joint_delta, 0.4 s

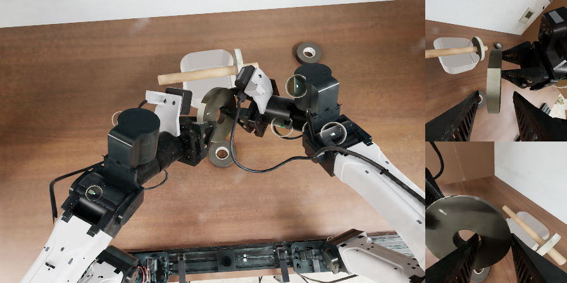R joints 20 77 49 0 -38 -18, 333 -18 230, 45 81 -38, 87 -49 -1, 45. L joints -30 60 50 -22 14 -24, 275 42 255, 59 -63 -51, -43 -78 46, 48. Camera 60 30 791, 31 -1 -95, -7 -100 -1

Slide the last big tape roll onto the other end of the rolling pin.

R500500500500500500455 L490531497528488485499
